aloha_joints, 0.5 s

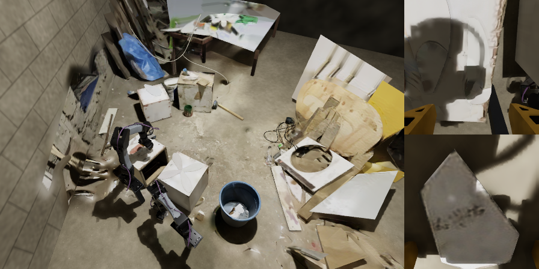R joints 81 182 91 -1 0 -28, 56 48 13, 0 -3 -100, 95 31 -1, 92. L joints 23 100 64 -55 0 17, 272 397 430, 0 -1 -100, 11 -99 1, 57. Camera -231 -598 1770, 51 41 -76, 63 -77 0
[0.409, 1.743, 1.115, -0.951, 0.009, 0.303, 0.61, 1.410, 3.169, 1.581, -0.016, 0.002, -0.480, 0.99]

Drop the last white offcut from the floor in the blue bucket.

[0.409, 1.743, 1.115, -0.951, 0.009, 0.303, 0.62, 1.409, 3.171, 1.571, 0.021, 0.001, -0.481, 0.83]
